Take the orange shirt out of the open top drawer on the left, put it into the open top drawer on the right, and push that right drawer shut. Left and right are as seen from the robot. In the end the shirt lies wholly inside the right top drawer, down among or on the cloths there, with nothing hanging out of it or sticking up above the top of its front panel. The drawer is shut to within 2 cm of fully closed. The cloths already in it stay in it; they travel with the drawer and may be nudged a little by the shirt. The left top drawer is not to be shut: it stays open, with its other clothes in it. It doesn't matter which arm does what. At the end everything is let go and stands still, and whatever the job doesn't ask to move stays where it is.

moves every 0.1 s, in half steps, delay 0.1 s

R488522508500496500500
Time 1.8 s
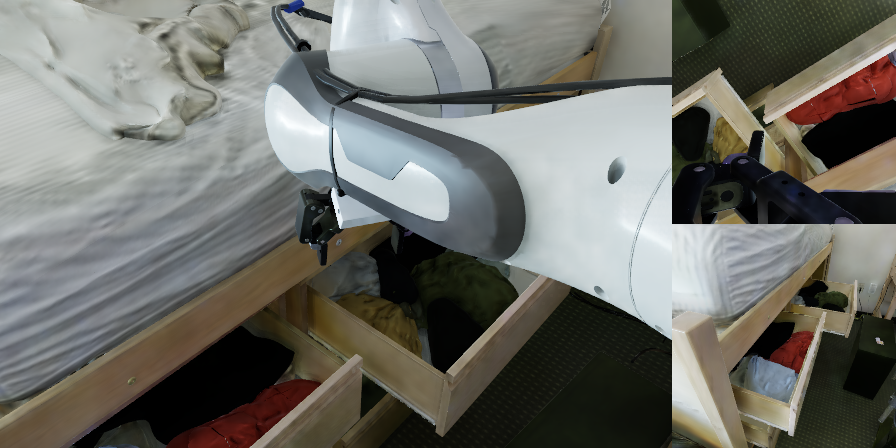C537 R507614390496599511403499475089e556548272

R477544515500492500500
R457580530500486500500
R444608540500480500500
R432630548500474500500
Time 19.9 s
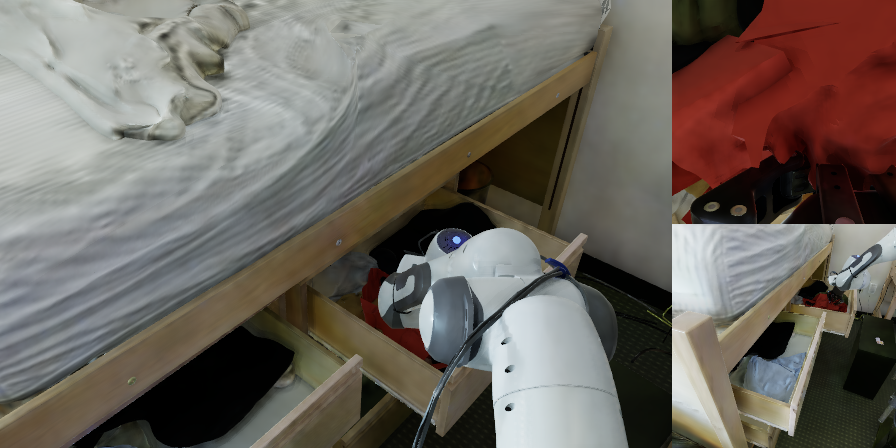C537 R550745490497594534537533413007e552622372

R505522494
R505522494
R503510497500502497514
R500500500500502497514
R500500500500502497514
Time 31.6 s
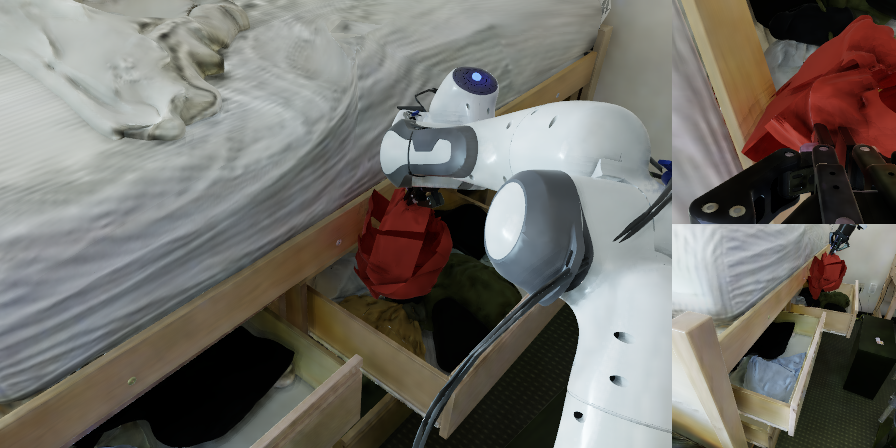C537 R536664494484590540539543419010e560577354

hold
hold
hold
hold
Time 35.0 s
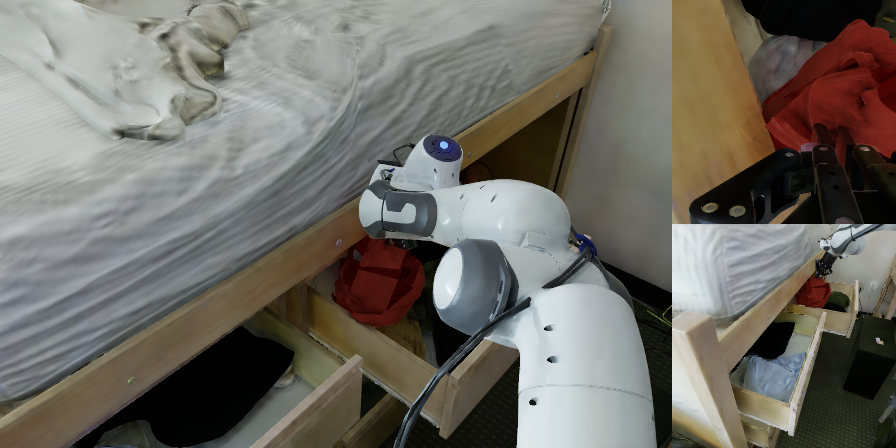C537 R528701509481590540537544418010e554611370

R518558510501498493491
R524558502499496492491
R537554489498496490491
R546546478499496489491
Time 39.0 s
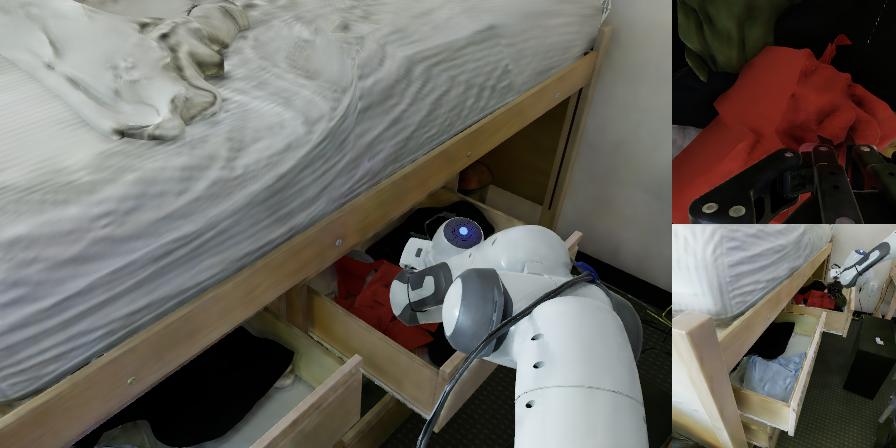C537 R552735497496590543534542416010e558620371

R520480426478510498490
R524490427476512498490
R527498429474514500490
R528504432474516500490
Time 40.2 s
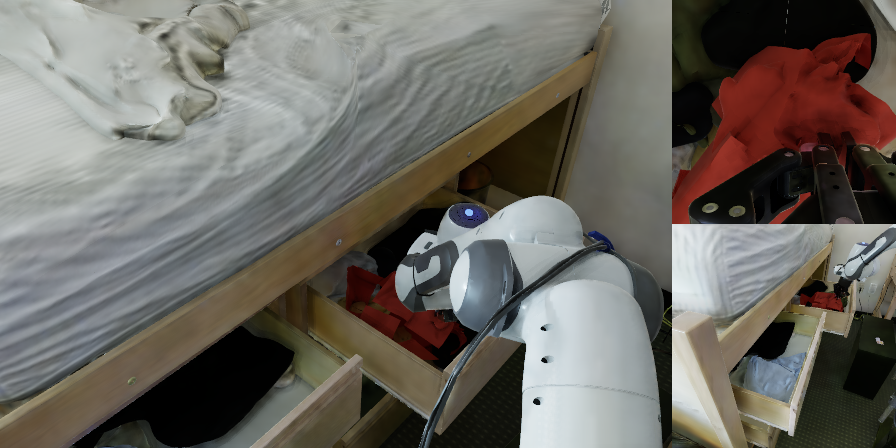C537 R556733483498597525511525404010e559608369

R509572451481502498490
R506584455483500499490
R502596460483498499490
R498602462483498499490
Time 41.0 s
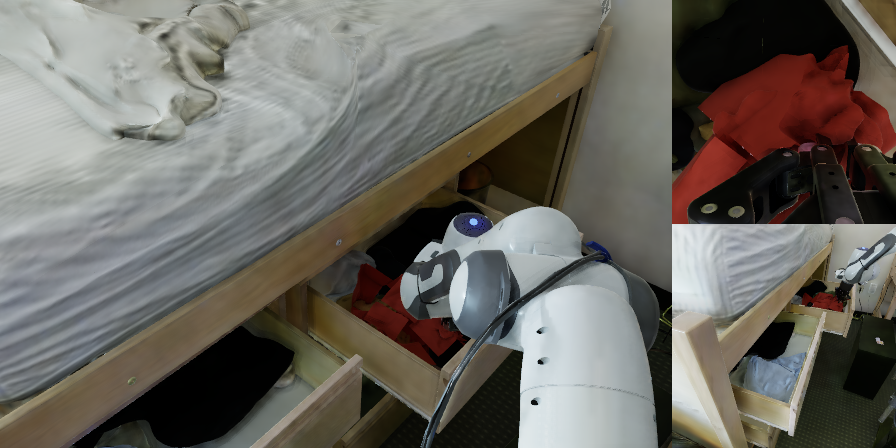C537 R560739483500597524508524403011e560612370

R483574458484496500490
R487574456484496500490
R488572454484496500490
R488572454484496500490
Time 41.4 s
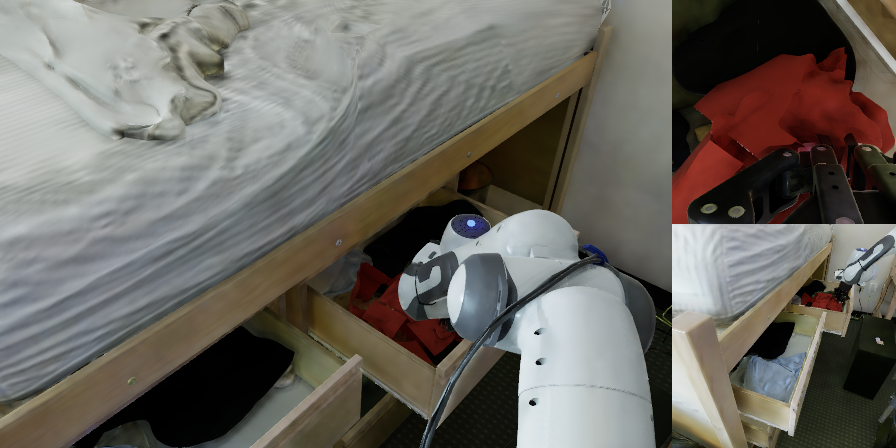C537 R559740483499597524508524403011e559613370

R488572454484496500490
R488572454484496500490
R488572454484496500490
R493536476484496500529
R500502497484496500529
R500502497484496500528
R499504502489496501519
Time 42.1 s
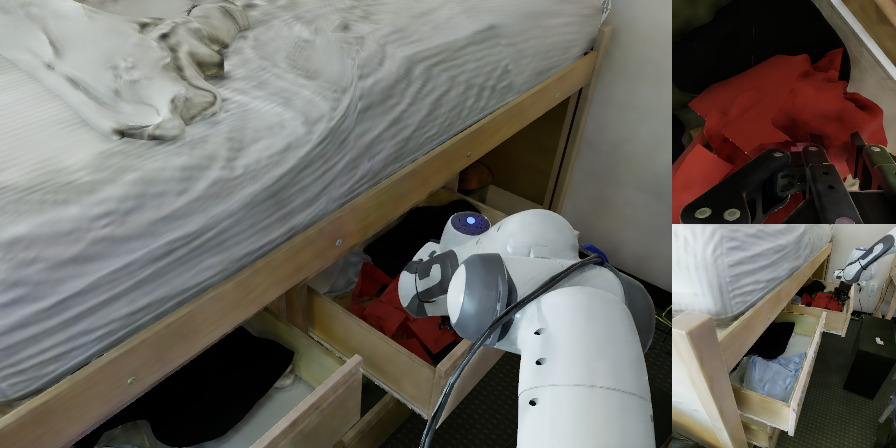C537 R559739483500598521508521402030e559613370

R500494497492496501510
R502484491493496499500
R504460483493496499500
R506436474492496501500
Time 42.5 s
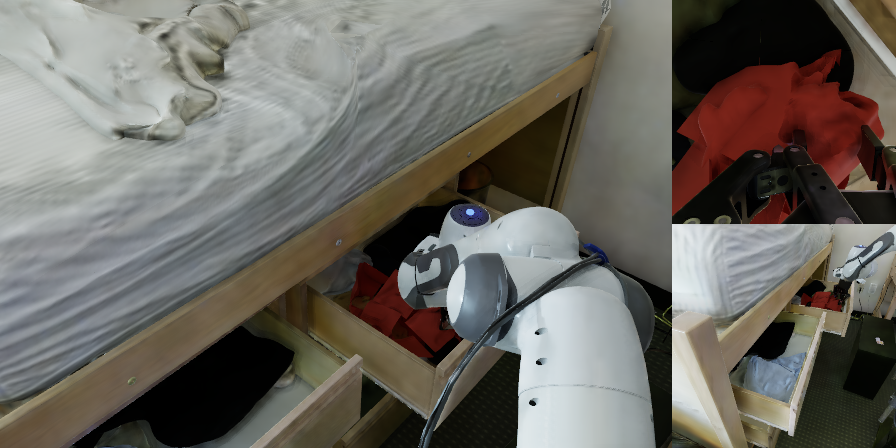C537 R559736485500598521508521403040e559612370

R508418465492496501500
R508408455489496501500
R508406447489496501500
R506408443489496501500
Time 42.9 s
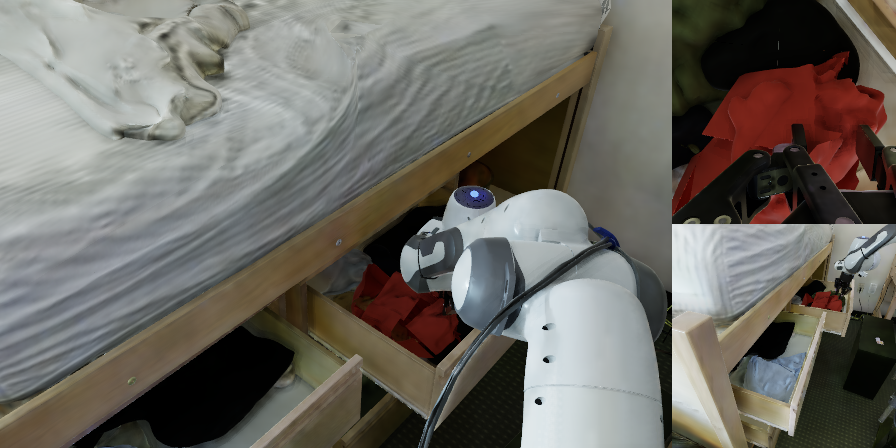C537 R560724485500597522507522403040e560604367

R506420443489494501500
R506432443487494500500
R505458447487494500500
R503480453489494501500
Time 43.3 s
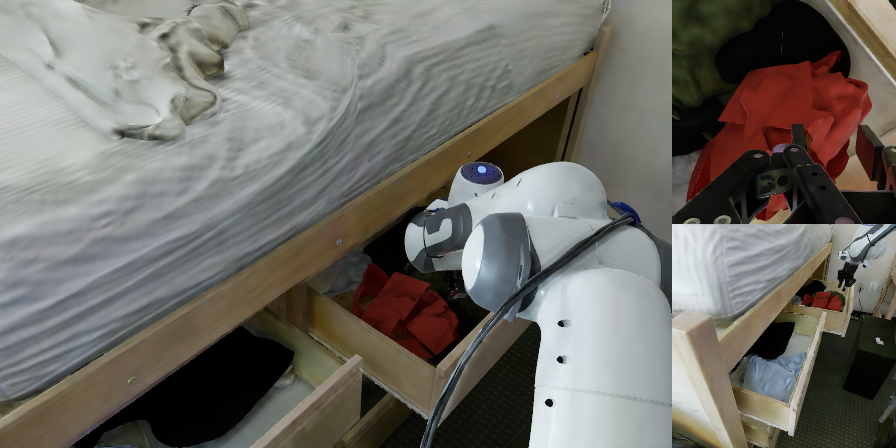C537 R561713483500598522507522403040e560595364

R500496459489494501500
R501504464490494502500
R501506470490494502500
R503504471492494501500
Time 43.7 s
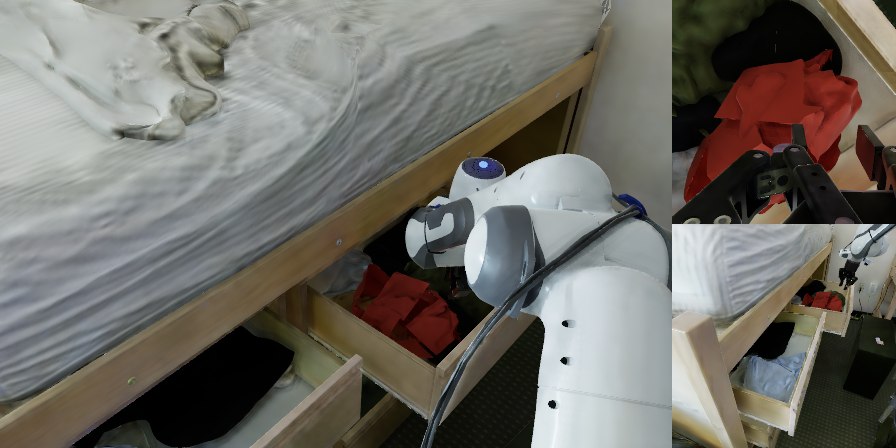C537 R560711481500598520508520402040e560592363

R503500477493496499500
R501498486
R499496492
R498498496
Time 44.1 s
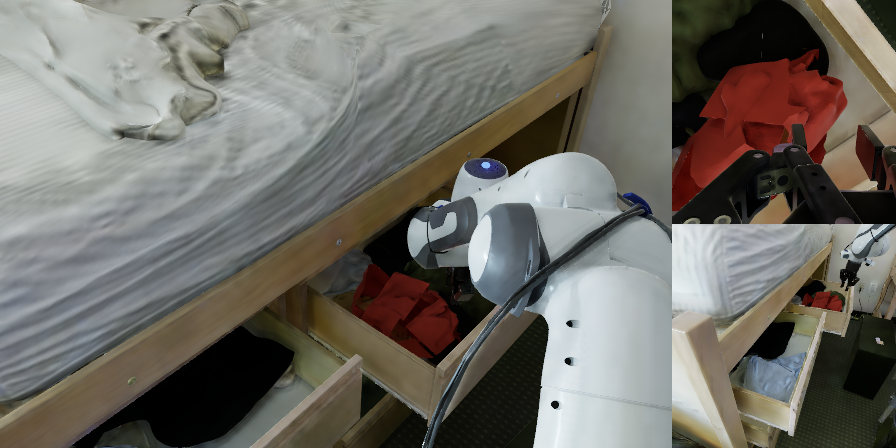C537 R561711478499598517510517402040e561591362

hold
hold
hold
R502502504
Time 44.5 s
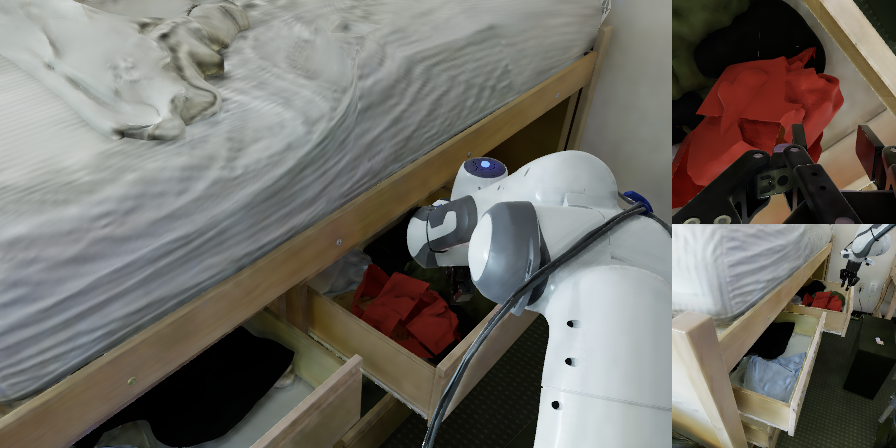C537 R561711477500599517510517402040e561590362

R502502504
R502502504
R502502504
R502502504
R502502504
R502502504
R502502504
R502502504
R502500504
R502500504
R501500506
R500500490504508508500
R501500477507514514500
R501498454511524522490
R500494430514532527490
R497488412516538531486
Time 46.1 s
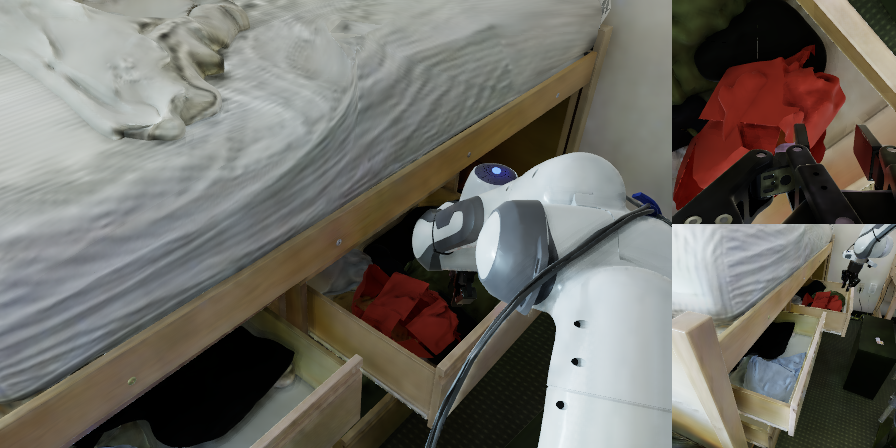C537 R562712476494598520501520402033e563589361

R497480399516542534493
R495476392516542534488
R495476390516542534493
R495476390516542531489
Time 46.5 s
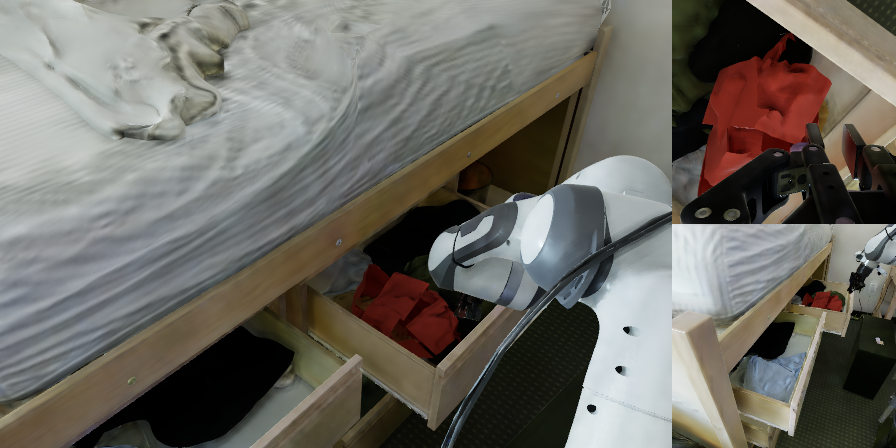C537 R563712466482593531477526406018e572583354

R495478390516540531494
R497478394517536530489
R497480399517534527494
R499482416515528523491
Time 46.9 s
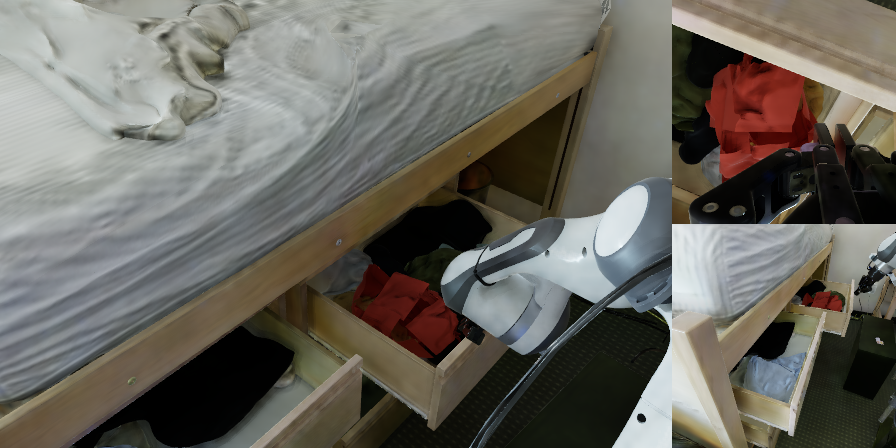C537 R563710451474586544450527418003e586579344

R495488434513524519500
R489492460510514513500
R487494479508508506500
R487492494506502502500
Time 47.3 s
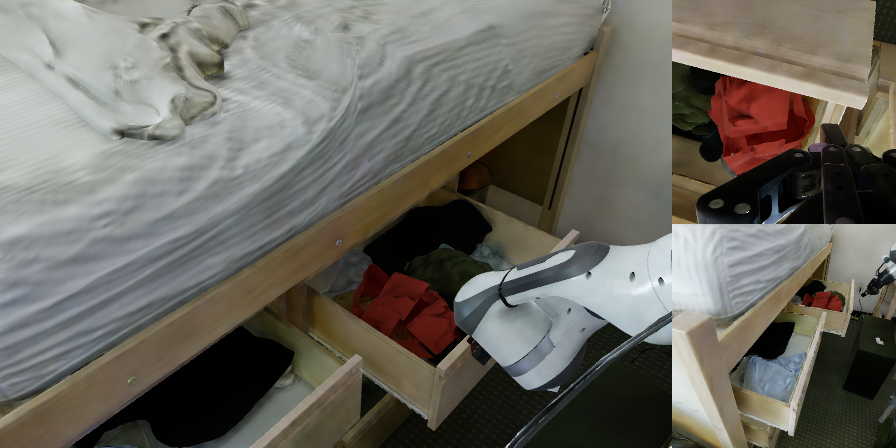C537 R564710443472582550440525424000e595580337

R487490500
R489490501
R493492499
R494494498
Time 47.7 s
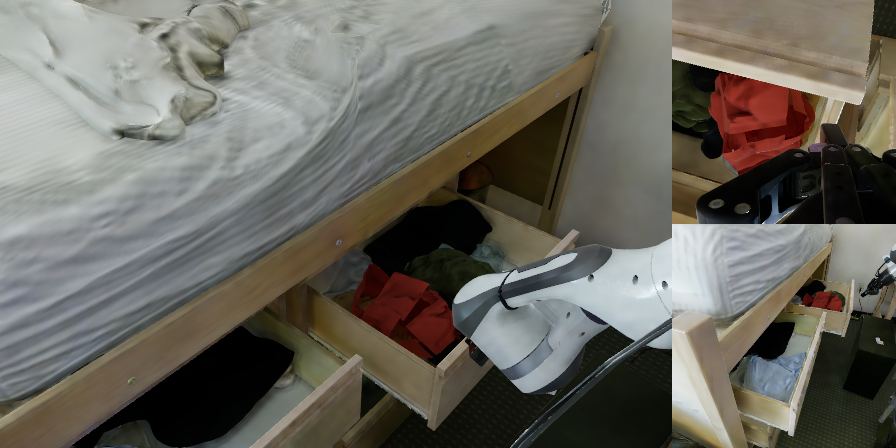C537 R563709443472581551439526425000e596580337

R498498496
hold
hold
hold
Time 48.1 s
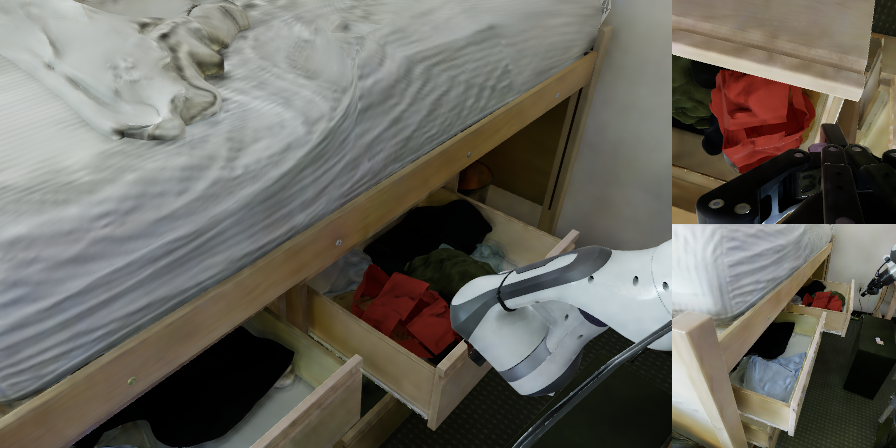C537 R563709443472581552439527425000e596580336

hold
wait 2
R491502529498502496500
R485504555495502491500
R476506595491502485500
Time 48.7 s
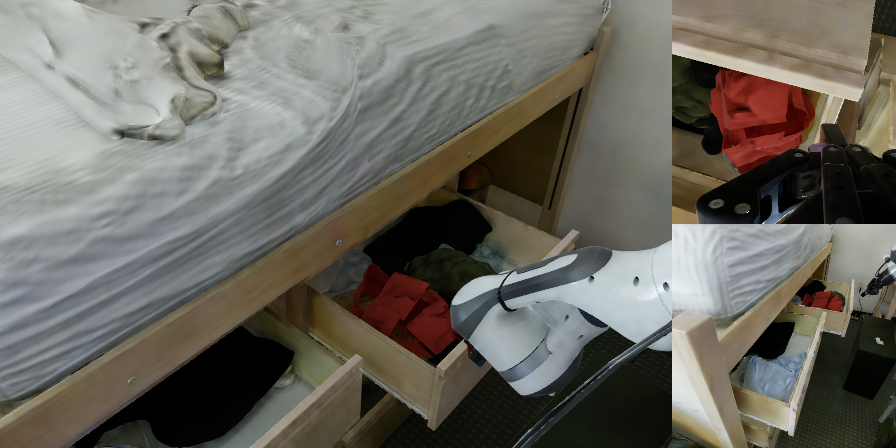C537 R562709443472581552440527425000e595580338

R469506625488502483500
R465498643485502480500
R466488651485504480500
R469484654487504479500
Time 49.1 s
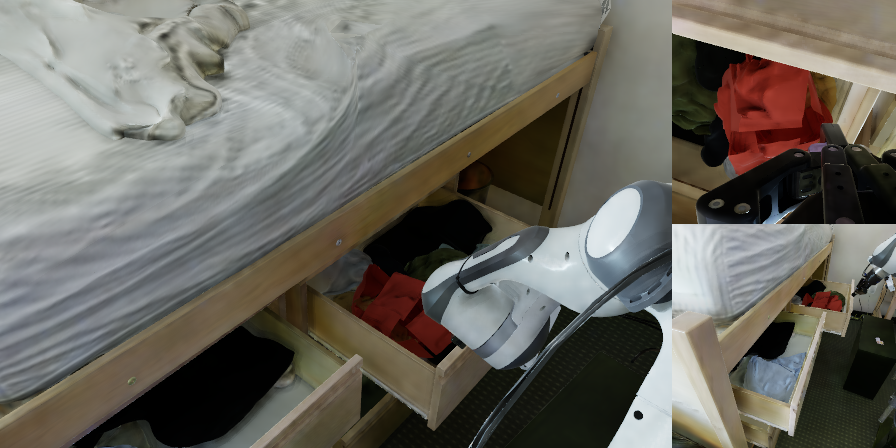C537 R558713458479585548442529423000e579582350

R471484652487506479500
R472490650487506479500
R472500653487506479500
R475520643488504480500
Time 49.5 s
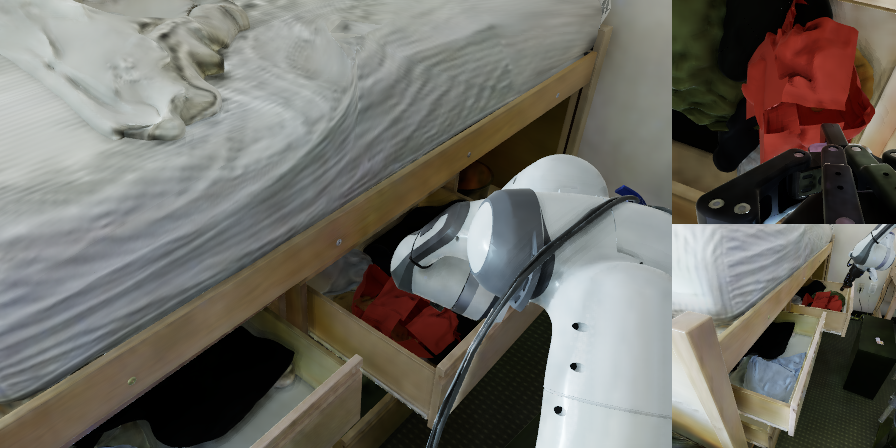C537 R552711477488590542444530422000e558586360

R482536633490504481500
R490562603491504485500
R496578580495504488500
R498586553496504492500
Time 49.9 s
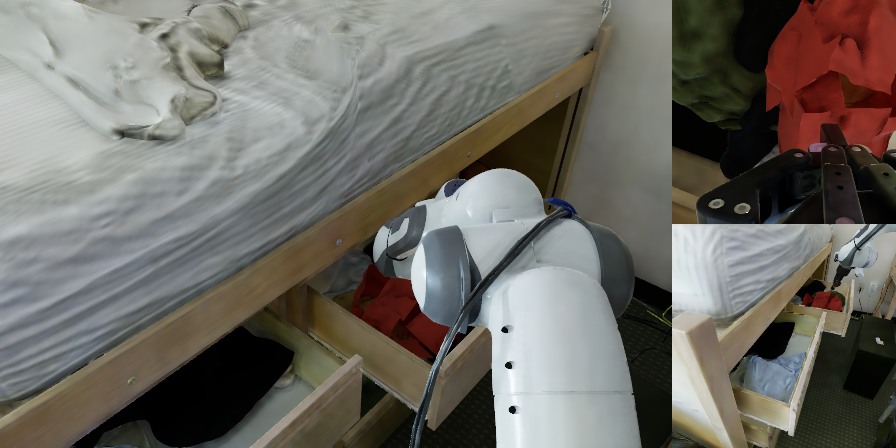C537 R548718493495592538446530421000e547601367

R499586533498504493500
R496568520
R494548513
R491532511
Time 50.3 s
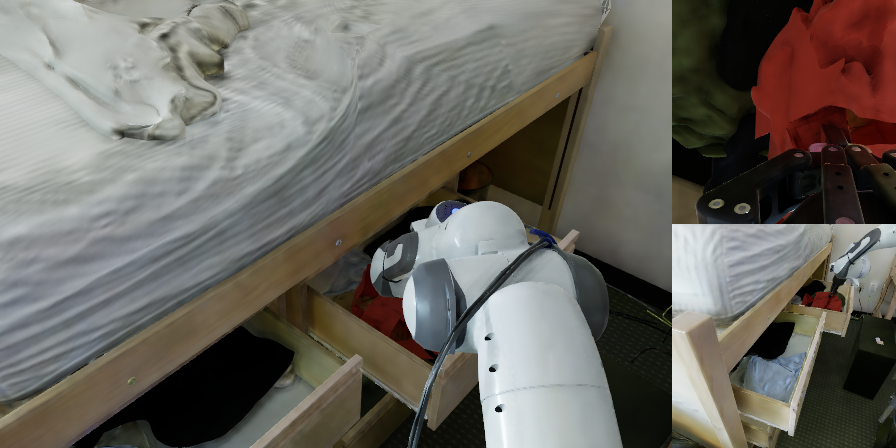C537 R549732494496593536446529421000e547613371

R488528505
R487524503
R489520501
R491520495
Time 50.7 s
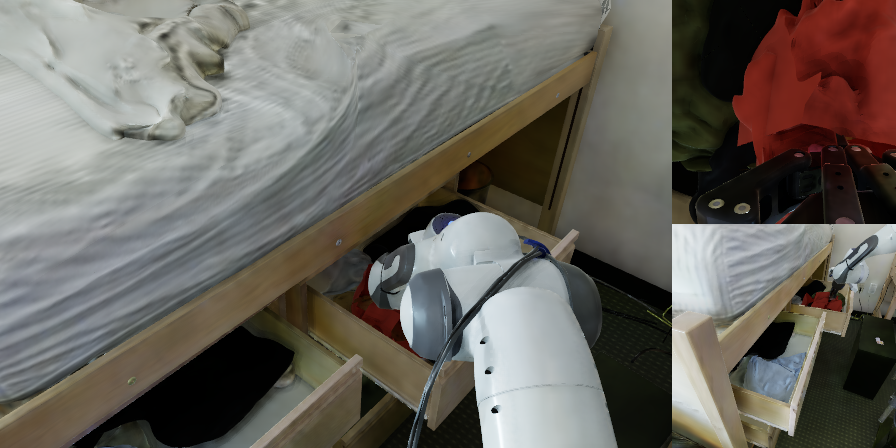C537 R548737492497593536446529421000e546616371

R490522490
R490522487
R489522485
R487520484
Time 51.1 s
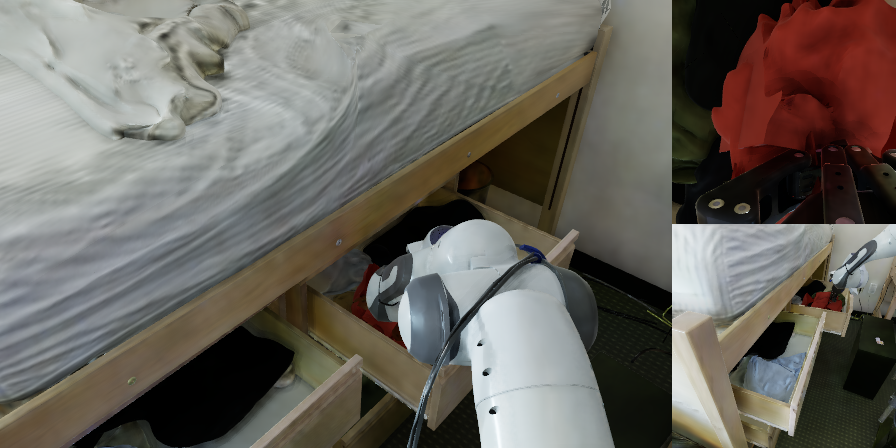C537 R547742490497593536446529421000e546618371

R487520481
R485526477
R482534472
R480530473
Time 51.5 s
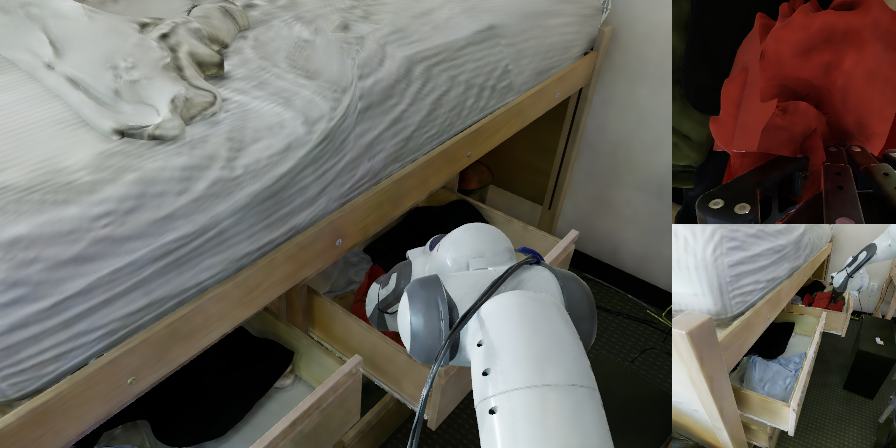C537 R548744489498592539446532422000e546618371

R479528475
R480506486
R481484495
R485448509
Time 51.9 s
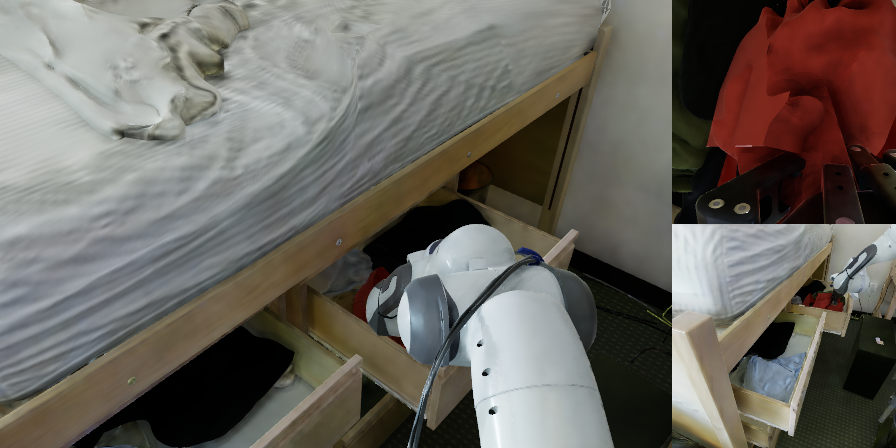C537 R548744488498592539446532422000e546618371

R489414520
R494384529
R501362537
R511356522496502502500
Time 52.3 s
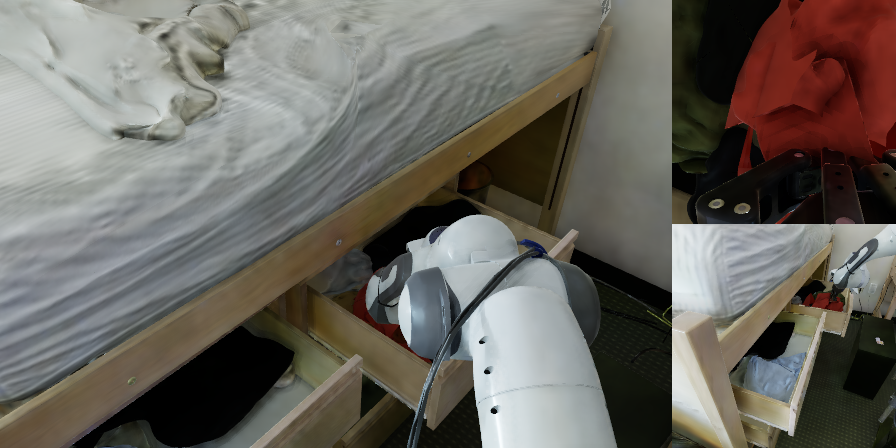C537 R547734492497592540447532422000e546613370

R521356507497502503500
R531384450500500510500
R534410396500498516500
R537436349505496519500
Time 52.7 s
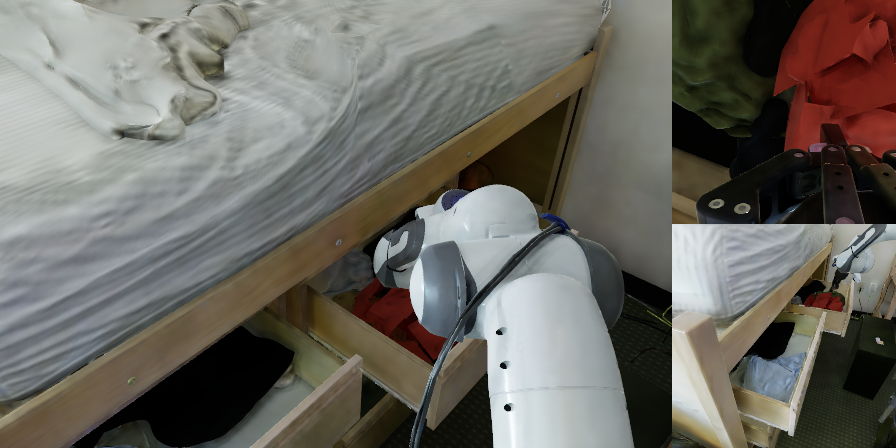C537 R551719494495591542445532423000e550603368

R535448322508496522500
R532454306508496522500
R531456302509496520500
R530456310510496519500
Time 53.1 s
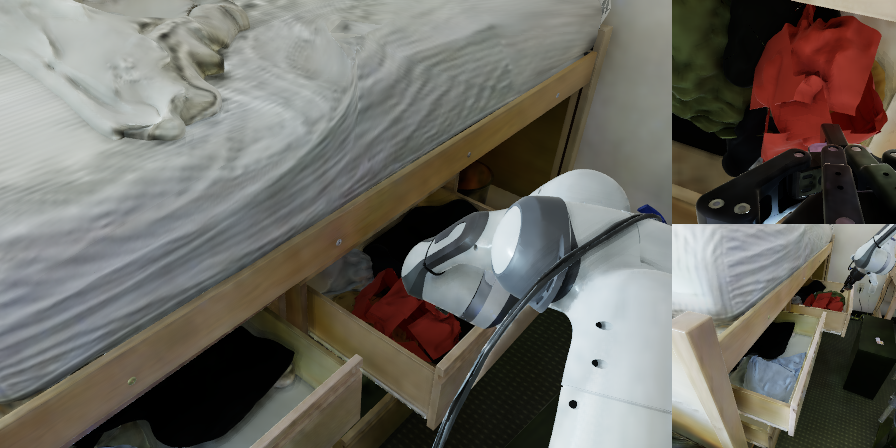C537 R557715474483587547441529425000e569589359

R529460320509496518500
R524466349507494514500
R516472376507494511500
R505480421503494505500
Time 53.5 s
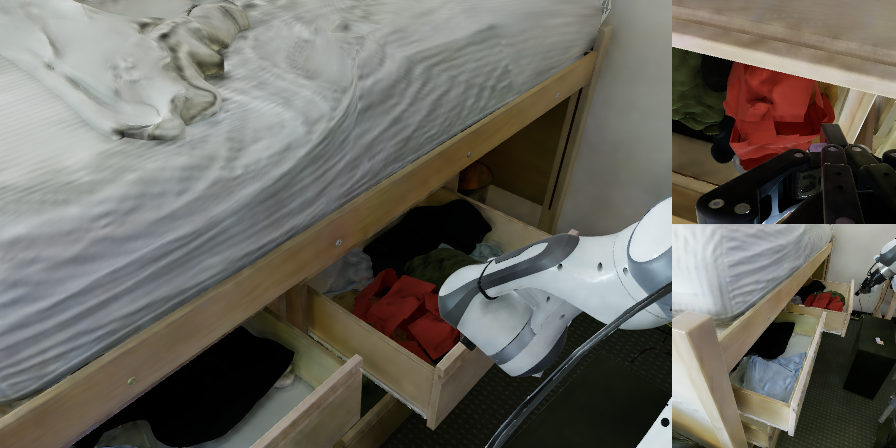C537 R563711451474582551438526426000e591582343

R494488456
R488492483
R488494495
R493494499
